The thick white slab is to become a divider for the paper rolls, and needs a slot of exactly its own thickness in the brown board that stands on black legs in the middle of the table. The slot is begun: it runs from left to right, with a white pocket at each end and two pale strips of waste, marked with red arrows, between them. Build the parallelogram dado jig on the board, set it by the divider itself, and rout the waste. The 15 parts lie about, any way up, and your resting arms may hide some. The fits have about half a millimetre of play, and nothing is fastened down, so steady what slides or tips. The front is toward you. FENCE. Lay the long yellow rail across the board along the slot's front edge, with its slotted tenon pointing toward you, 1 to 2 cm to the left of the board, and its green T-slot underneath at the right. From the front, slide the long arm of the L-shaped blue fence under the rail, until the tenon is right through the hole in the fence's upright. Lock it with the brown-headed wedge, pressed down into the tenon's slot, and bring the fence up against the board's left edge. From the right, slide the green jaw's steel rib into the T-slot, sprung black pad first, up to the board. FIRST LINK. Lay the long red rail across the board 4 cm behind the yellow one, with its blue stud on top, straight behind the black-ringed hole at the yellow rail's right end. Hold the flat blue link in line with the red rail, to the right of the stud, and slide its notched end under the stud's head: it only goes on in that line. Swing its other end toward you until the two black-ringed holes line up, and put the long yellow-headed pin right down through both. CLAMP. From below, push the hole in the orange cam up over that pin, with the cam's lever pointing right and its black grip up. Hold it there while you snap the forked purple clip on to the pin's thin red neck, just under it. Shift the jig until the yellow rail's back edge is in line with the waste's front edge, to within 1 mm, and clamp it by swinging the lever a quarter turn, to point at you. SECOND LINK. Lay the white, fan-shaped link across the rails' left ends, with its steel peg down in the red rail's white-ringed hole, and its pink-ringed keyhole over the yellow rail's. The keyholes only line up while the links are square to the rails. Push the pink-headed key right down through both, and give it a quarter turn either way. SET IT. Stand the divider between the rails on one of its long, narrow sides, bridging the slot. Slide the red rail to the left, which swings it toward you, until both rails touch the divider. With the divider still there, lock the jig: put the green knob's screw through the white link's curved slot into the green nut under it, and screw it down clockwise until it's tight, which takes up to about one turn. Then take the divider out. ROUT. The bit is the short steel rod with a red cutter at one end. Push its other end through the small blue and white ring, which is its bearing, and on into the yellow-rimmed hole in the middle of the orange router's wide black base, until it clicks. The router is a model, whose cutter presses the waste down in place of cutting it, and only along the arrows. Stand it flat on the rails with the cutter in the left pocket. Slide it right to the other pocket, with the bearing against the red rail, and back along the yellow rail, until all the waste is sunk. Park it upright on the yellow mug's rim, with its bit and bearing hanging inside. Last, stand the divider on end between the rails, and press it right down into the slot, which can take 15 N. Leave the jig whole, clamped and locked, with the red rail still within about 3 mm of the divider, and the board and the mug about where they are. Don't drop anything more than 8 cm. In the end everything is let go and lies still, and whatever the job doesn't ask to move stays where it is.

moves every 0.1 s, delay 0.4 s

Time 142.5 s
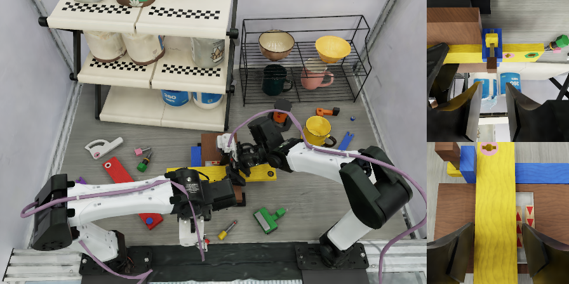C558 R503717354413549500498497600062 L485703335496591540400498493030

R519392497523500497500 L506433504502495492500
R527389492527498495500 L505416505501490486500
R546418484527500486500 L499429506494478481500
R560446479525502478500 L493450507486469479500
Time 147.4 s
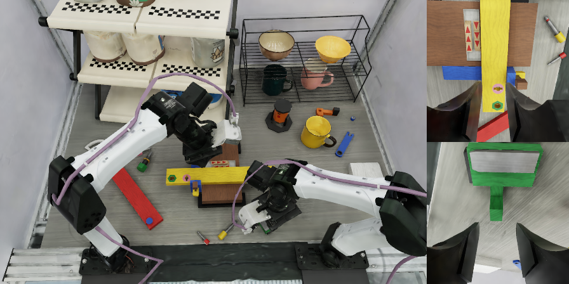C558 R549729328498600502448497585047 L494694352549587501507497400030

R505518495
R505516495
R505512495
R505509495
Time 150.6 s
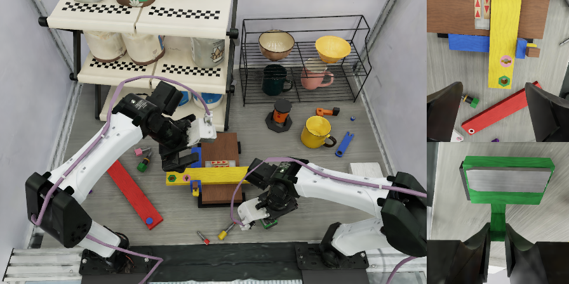C558 R548724329495600504456494590016 L476694354548587508511502401081

R525453503500556505490 L513508507505503493500
R522474504499556504490 L511500506504502494500
R520488507498557503490 L509498503502502495500
R516509511496557502490 L507498500501502496500
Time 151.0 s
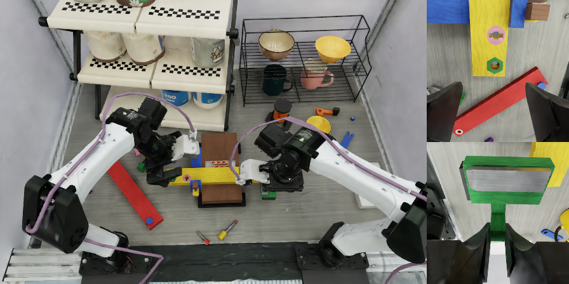C558 R550702336490599511503489599016 L467708350544590500508495400081

R513524516495557501490 L507498499501502496500
R512541517494557500490 L506499499500501496500
R512554516494556500490 L504499499500501497500
R507556515496553500490 L502499498
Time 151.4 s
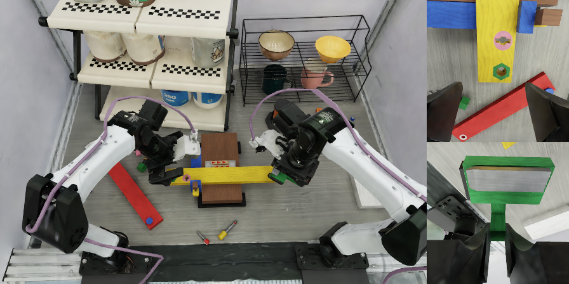C558 R556696338494599512555493583016 L468709352546589502508498400081

R502554515498550500490
R484538515502535501490
R470524514504522503490
R473509514506511503490
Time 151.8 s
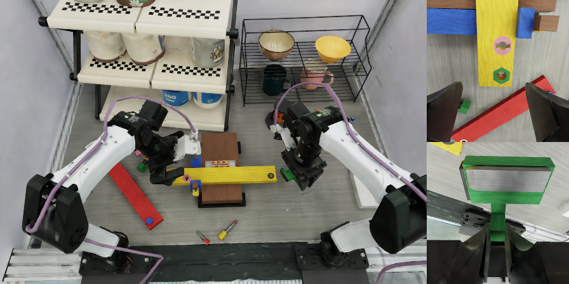C558 R562709340502600501591497542016 L469709352549587502507498400081

R480503511506506503490
R492500508504504501490
R497499506503502500490
R498499505
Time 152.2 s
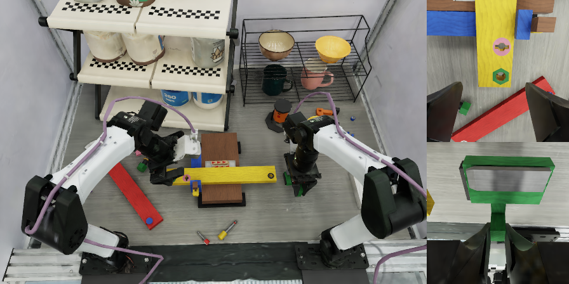C558 R560722341503600496599497510016 L469709352550587502506499400081

R499499504
R499499504
R499499504
R499499503
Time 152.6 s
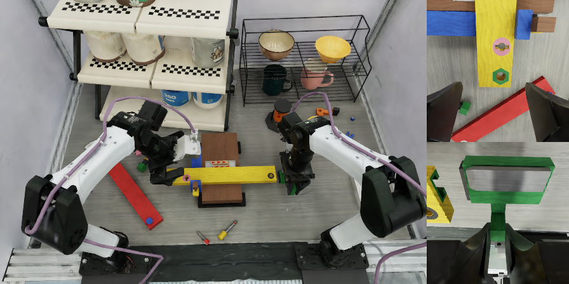C558 R557722342501600498600499506016 L469709352550587502506499400081

R500499502
R500498502
R500498502
R500498502
